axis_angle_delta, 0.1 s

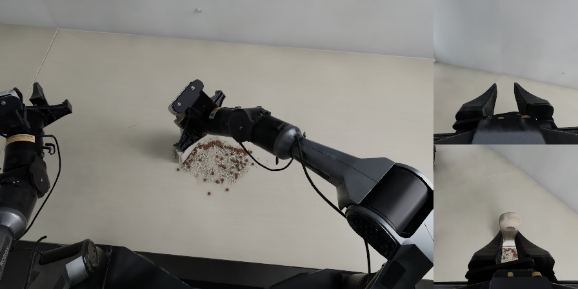R 333 125 171, 37 66 -65, 88 -48 3, 23. L 304 429 279, 91 38 -16, 39 -92 1, 35. Camera -24 17 790, 43 3 -90, 9 -100 1

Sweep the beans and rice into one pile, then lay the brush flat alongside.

right position: -0.6 -0.3 1.0; rotation: -0.42 0.65 0.64 2.3; gripper: 0.0
left position: 0.0 0.0 0.0; gripper: 3.6
